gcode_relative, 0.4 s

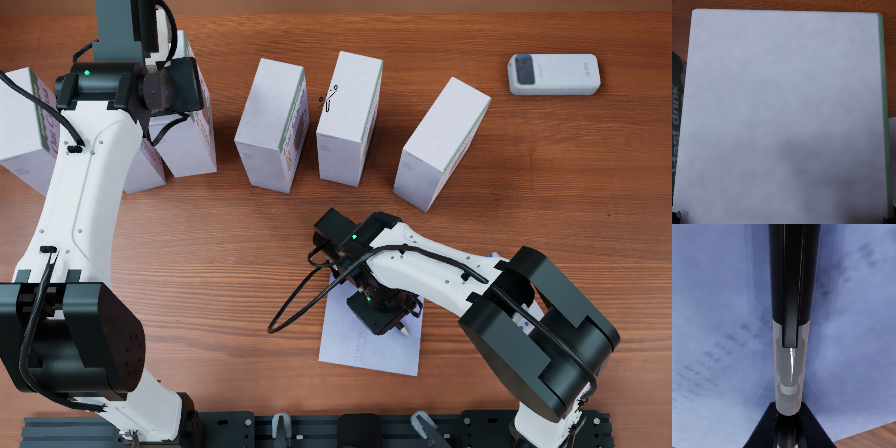R 176 -57 17, -19 -17 -97, 64 -77 0, 10. L 464 260 214, 54 7 -84, 14 -99 1, 61. Camera 33 26 911, 31 0 -95, -1 -100 -1

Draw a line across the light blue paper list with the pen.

T1 G91 G1 X3.1 Y9.4 Z68.1 A6.9 B-2.0 C5.6 S0.0
T2 G91 G1 X0.0 Y0.0 Z0.0 A0.0 B0.0 C0.0 S19.6
